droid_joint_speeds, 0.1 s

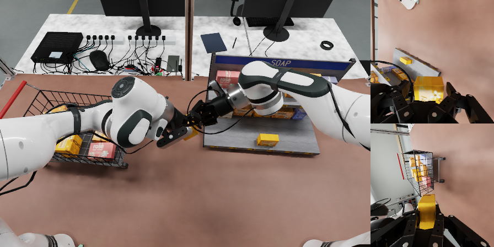R joints 31 13 3 -111 73 119 -14, 441 -2 318, -24 84 -49, -7 -52 -85, 34. L joints -36 1 -16 -122 -22 150 128, 397 -1 319, 14 -48 -87, -23 83 -50, 89. Camera -6 10 1011, 54 1 -84, 2 -100 0

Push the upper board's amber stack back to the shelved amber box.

[-0.04, 0.03, -0.03, -0.04, -0.08, -0.04, -0.14, 1.00, 0.03, -0.24, 0.04, -0.04, -0.04, -0.22, 0.03, 0.01]
